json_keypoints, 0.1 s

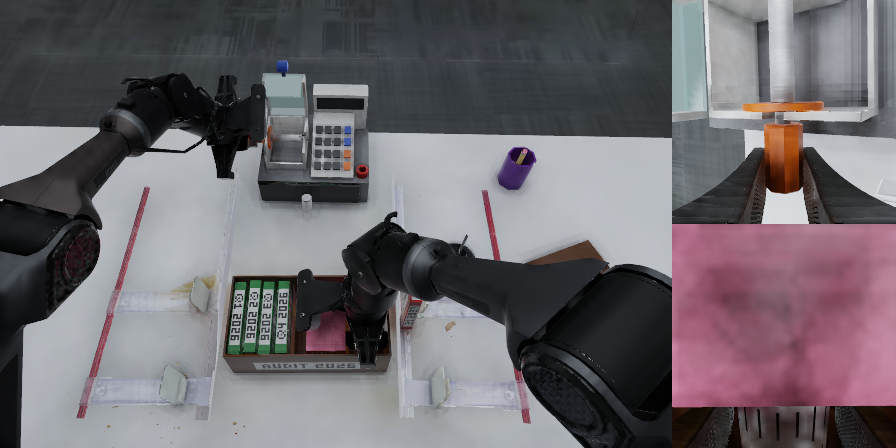R 258 -84 33, 0 -9 -100, 100 0 0, 55. L 571 107 96, 48 -31 -82, -86 3 -51, 19. Camera 13 -38 692, 54 0 -84, 0 -100 0
{"right": {"points": [257.9, -73.6, 152.9, 220.4, -83.8, 33.4, 295.0, -83.9, 33.2]}, "left": {"points": [512.9, 144.2, 194.5, 553.8, 107.4, 86.1, 587.3, 106.2, 106.2]}}

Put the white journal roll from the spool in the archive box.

{"right": {"points": [255.6, -75.3, 185.7, 219.4, -84.1, 65.8, 293.6, -84.3, 66.4]}, "left": {"points": [512.9, 143.5, 188.4, 558.8, 107.1, 83.0, 580.5, 106.4, 95.6]}}
